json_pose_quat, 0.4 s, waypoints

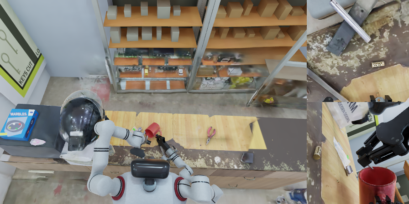R 393 -39 83, 79 61 -10, 28 -20 94, 10. L 351 39 83, 30 -13 -94, 37 93 -1, 20. Camera -138 -9 1342, 55 0 -83, 2 -100 1
{"right": {"position": [0.393, -0.039, 0.083], "rotation": [0.190, 0.434, 0.603, 0.643], "gripper": 0.010}, "left": {"position": [0.351, 0.039, 0.083], "rotation": [0.163, 0.185, 0.969, -0.036], "gripper": 0.020}}

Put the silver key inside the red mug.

{"right": {"gripper": 0.000}, "left": {"position": [0.364, 0.042, 0.095], "rotation": [0.201, 0.322, 0.924, -0.045], "gripper": 0.014}}
